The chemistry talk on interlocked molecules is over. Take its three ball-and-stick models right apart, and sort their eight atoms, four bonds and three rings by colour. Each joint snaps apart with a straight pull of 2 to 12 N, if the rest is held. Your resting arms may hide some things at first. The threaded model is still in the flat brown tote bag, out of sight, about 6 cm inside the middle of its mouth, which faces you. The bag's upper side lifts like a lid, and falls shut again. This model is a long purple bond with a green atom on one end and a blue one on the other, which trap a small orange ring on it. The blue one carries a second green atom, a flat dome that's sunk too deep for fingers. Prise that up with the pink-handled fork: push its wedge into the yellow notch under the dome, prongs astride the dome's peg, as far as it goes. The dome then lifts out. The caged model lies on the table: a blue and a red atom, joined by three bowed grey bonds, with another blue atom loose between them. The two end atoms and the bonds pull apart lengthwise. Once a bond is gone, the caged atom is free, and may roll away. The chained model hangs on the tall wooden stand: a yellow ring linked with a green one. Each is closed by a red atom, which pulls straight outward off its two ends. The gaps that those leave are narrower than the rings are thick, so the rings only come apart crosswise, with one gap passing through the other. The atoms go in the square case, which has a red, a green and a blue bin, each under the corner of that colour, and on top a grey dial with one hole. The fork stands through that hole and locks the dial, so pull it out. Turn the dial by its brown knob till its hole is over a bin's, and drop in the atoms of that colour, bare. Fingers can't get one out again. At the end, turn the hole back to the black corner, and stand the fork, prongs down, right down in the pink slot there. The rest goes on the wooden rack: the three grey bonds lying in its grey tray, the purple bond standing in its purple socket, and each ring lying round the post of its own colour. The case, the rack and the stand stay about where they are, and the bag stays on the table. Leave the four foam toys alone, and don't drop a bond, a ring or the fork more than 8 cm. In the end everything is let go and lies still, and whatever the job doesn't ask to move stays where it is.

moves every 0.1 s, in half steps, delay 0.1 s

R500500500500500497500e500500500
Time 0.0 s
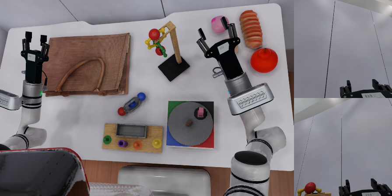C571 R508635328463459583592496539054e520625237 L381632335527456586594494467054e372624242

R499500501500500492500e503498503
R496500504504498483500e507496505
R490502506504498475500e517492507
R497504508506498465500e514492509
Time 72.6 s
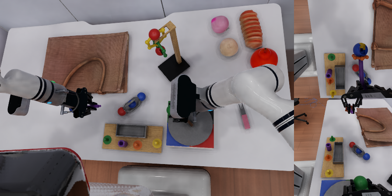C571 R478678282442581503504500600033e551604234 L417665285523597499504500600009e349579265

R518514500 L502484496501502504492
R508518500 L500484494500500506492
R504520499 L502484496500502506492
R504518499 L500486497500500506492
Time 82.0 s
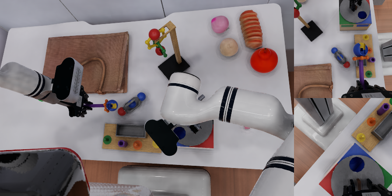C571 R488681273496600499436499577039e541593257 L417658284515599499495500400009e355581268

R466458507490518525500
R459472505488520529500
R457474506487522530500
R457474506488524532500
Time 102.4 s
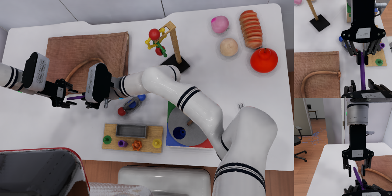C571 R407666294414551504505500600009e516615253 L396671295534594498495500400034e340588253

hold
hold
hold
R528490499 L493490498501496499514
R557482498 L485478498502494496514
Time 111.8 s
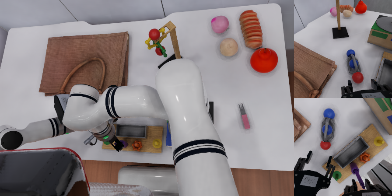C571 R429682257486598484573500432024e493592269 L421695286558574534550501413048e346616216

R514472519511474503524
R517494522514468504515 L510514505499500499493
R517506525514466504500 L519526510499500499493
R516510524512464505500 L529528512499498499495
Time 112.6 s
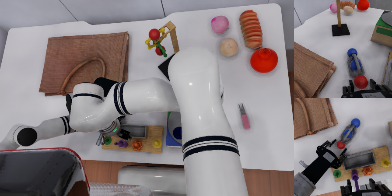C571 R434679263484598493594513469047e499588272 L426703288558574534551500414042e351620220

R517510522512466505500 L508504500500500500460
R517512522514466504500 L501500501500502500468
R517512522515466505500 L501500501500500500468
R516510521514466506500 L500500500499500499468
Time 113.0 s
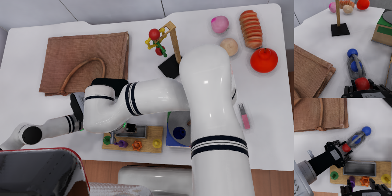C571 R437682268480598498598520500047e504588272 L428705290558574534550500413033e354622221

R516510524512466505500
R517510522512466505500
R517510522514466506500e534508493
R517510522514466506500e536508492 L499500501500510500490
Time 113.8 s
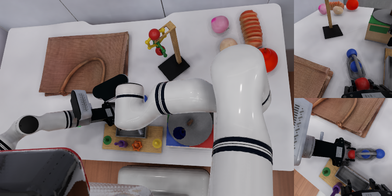C571 R442686275471596504583523550047e515589271 L428705289562574526538501407033e352620227

R519510521512466505500 L493500501500526500490
R520512522512466505500e536512486 L494500500500526500490
R518512524514468506500e535516485 L496500501499528501490
R519512521511470506500 L499500501499528501490
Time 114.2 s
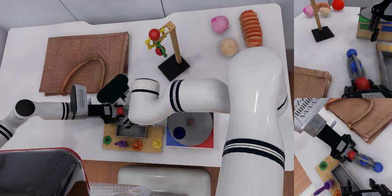C571 R444688278466594504565520573047e520589269 L427705289566574513519501402033e354618236

R521512521512468505500 L497500503500528500490
R520510522512468505500 L497500503500528500490
R520512522512468505500e524514484 L499500501500528500490
R518512524511470506500e522518483 L500500500500516500490
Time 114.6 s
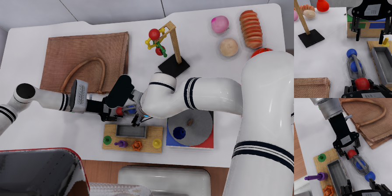C571 R447690283460592504540514591047e526590267 L426705289567574498496500400033e360616247

R520514517510470505500
R517512517510472505500
R513508518510476505500
R512506513505482503500
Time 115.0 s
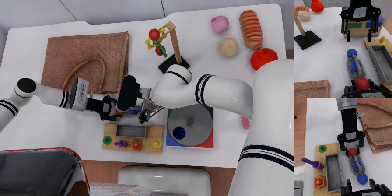C571 R450692286456590502517507598047e529593265 L426705289567574495492500400033e363615251

R507504507501492501500
R505504506504492502500
R507506505505484503500
R509506510505484503500
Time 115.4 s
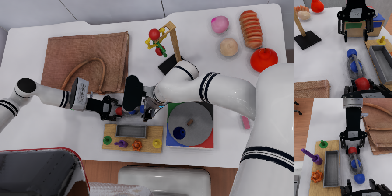C571 R451693288454589500506503600047e530594264 L426705289567574495492500400033e363615251

R509508508504486502500
R504504502501490501500
hold
hold
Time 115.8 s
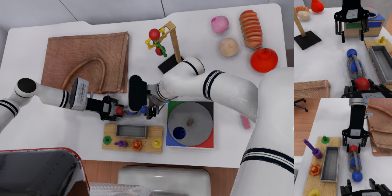C571 R453694289453588499497500600047e530595263 L426705289567574495492500400033e363615251

hold
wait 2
R489528502500498500500
R478550506500496500500
R477540499
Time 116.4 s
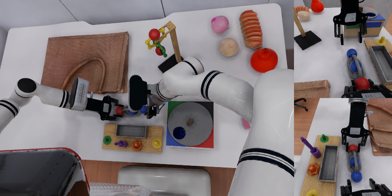C571 R452698290453588499496499600047e528598263 L426705289567574495492500400033e363615251

R476530494
R479530497
R482524498
R487510498500498500460
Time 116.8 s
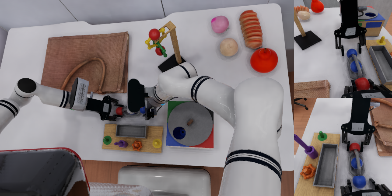C571 R449704290453588498495500600047e522603262 L426705289567574495492500400033e363615251

R494502500500498500460
R499498501500500500464
R499498501500500500467
R499498501501500501467
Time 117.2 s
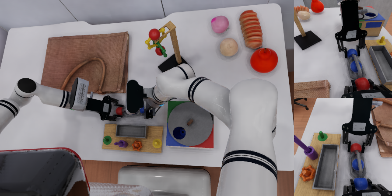C571 R448705290453588497495501600033e520604262 L426705289567574495492500400033e363615251

R499498501501498501467
R508498500
R517498501
R521500503
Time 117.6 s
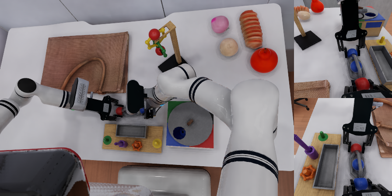C571 R448705290453588497494500600033e521604262 L426705289567574495492500400033e363615251

R518502502
R520504504 L497500503
R524504506 L494500503
R528504504 L494502503
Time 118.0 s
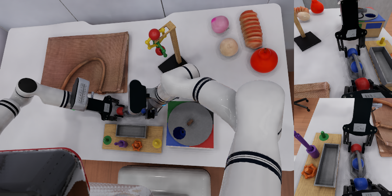C571 R449704290451587497494500600033e522604261 L427704289567574495492500400033e363615251

R530506503 L493502501
R532506503 L492504500
R521504503 L492504500
R508502500
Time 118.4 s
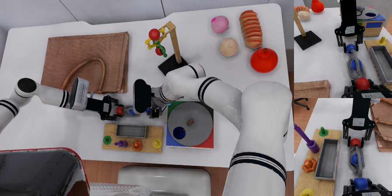C571 R453705290453588497495500600033e524604260 L426705289567574495492500400033e363615251

hold
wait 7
R501486501 L500500500500500500514
R500470500 L500500500500500500511
R503462503 L500470500500500500509
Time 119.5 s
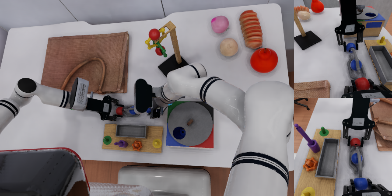C571 R454703290452588497495500600033e526603260 L426705289567574495492500400038e362614251

R503462506 L501438501
R504478504 L507432505501498504481
R503492503 L513440502502496511481
R501500501 L538452504503494519487
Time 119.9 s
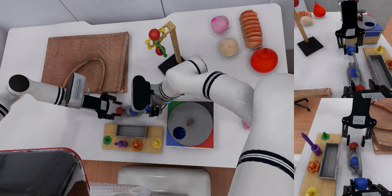C571 R454698290453588497494500600033e528599262 L428694289565575495494499400032e356612250

L552466507503490524500
L538480509505496514500
L539488511508498512500
L544498507502492517500
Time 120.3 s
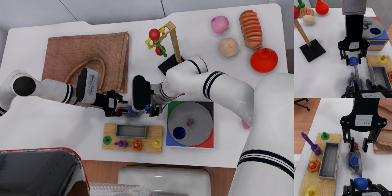C571 R454698290453588497494500600033e528599262 L436689289555583499501499400024e355608253

L547490504505500509500
L532508503
L520526501
L521524500
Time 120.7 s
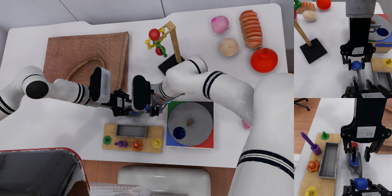C571 R454698290453588497494500600033e528599262 L442690290550587502502501400024e360607257

L514510498499500499476
L507502499499500499476
L503500500500500500487
L504498499499498499494
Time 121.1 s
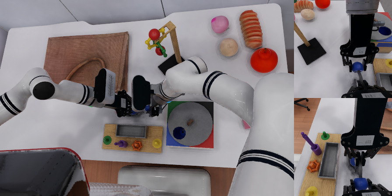C571 R454698290453588497494500600033e528599262 L443692290550587502502501400007e362609257

L504498499499500499494
L504498499500500500494
L504498499
hold
